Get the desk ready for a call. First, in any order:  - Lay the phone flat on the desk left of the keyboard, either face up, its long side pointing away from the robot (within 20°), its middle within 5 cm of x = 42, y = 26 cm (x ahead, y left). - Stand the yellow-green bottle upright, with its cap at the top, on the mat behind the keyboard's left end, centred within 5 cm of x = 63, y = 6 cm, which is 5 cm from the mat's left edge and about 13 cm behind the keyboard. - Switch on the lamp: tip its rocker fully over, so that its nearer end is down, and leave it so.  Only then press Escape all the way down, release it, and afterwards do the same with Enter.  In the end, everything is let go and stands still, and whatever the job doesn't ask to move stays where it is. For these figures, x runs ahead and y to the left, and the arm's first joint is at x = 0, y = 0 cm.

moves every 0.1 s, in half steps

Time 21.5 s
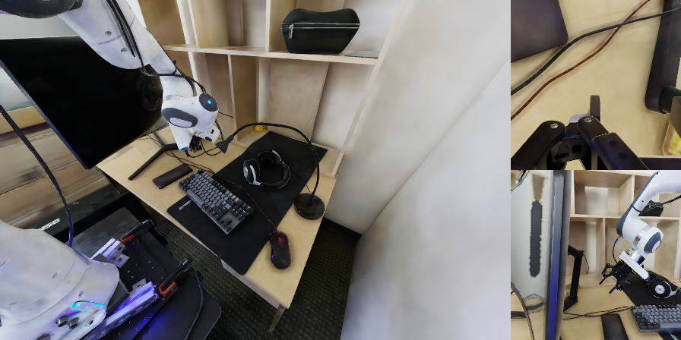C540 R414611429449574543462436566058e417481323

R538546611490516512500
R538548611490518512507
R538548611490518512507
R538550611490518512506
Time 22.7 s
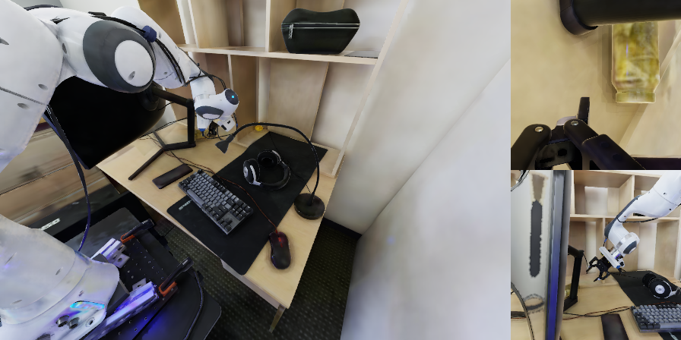C540 R428610472446567552491435575072e424508342

R519560559491508504500
R517560550491508502500
R514558543491508502500
R515556539492506500500
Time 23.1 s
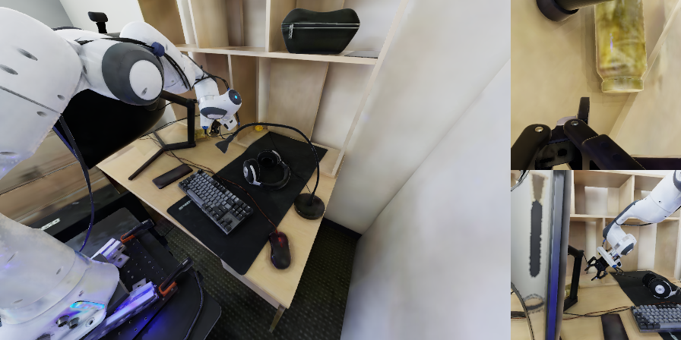C540 R430611478446565553495435575072e424514345

R512556535492506500500
R510558532492506500500
R508558530492506500500
R509558528492504500500
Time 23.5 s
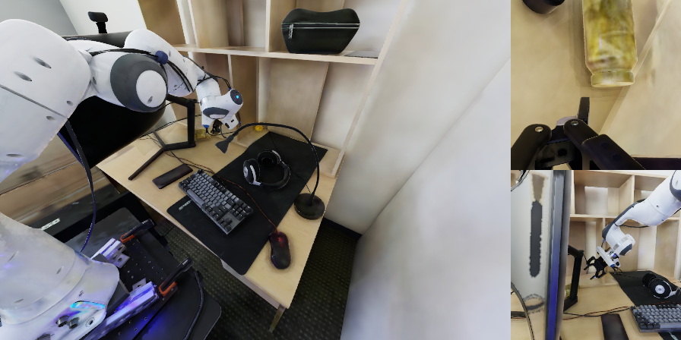C540 R431611482446564554498434575072e424518347

R509558526490504500500
R506558520490504498500
R503558515490504498500
R500558510493502497500
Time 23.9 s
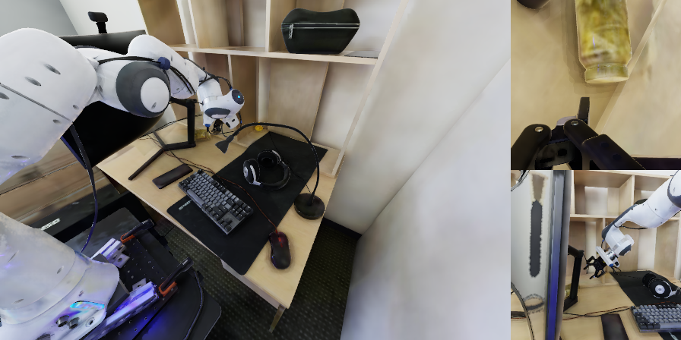C540 R432611484446564554499435576072e424521348

R501558506493502497500
R501558504491502496500
R502556502491502496500
R499550504493502497500
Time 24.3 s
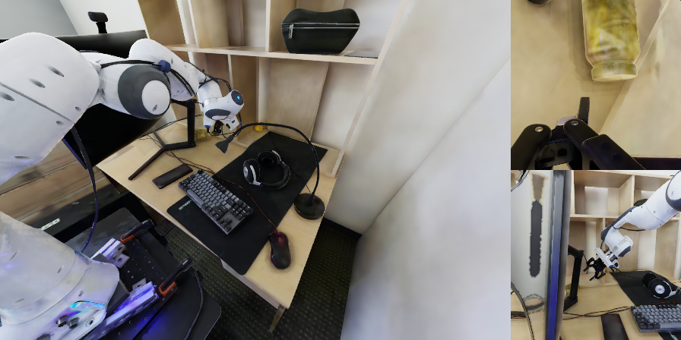C540 R432615484447566553498437577072e424523349

R499536506
R503520507
R507506505
R508496502
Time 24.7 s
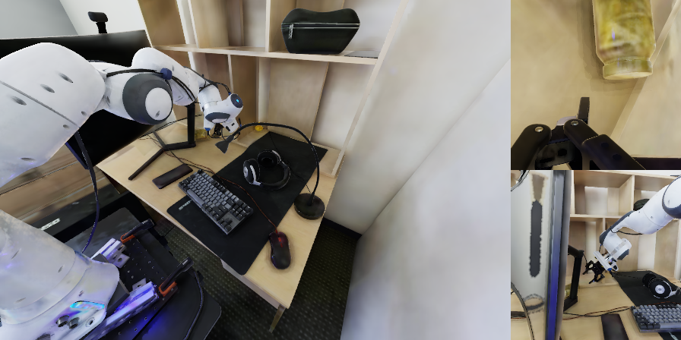C540 R432619485447567552498438578072e423527350

R504494499
R501494496
R499498496
R499498496
R499498496
R499498496
R499498496
R499498496
R499498496
R499498496
R499498496
R499498496
R499496496
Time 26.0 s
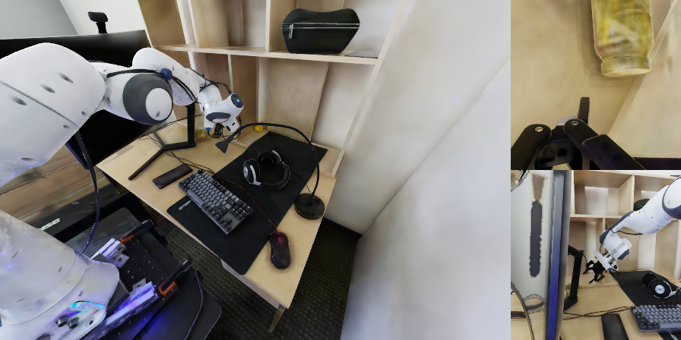C540 R432619485448567552498438578072e423527350

R498496498
R498496500
hold
hold
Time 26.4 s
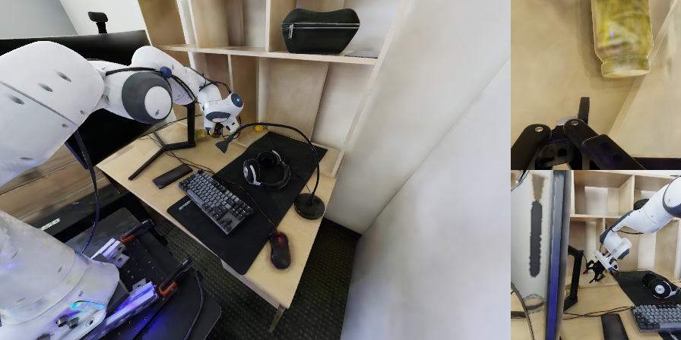C540 R432618485448567552498438578072e423526350

hold
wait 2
R483514515505494497500
R466528530509490494500
R451544544512488492500
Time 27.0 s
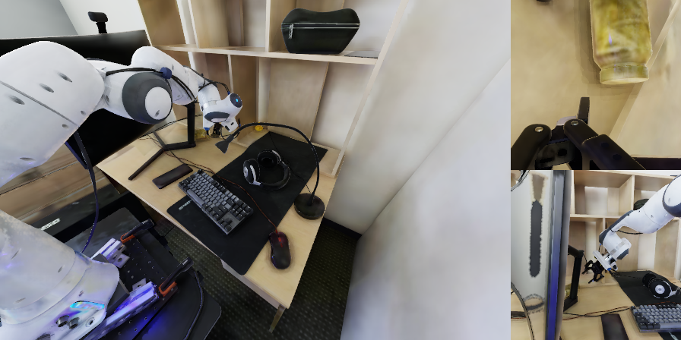C540 R430618485447567552497437578072e423527350

R446558557514486490500
R453564562512490490500
R464564562510494492500
R477552555507498493500
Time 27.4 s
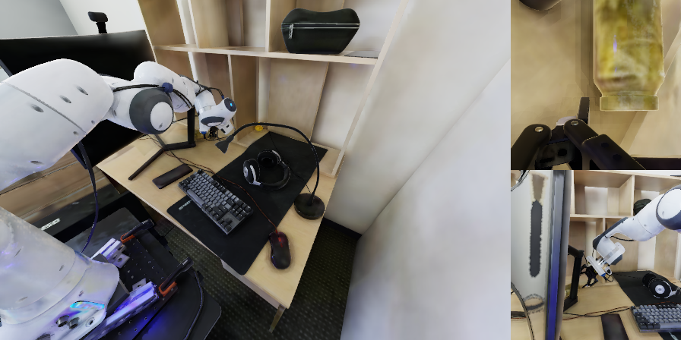C540 R421625490446567551491435575072e419536353

R487540544507500497500
R495530538
R496524532
R495524526502500498486
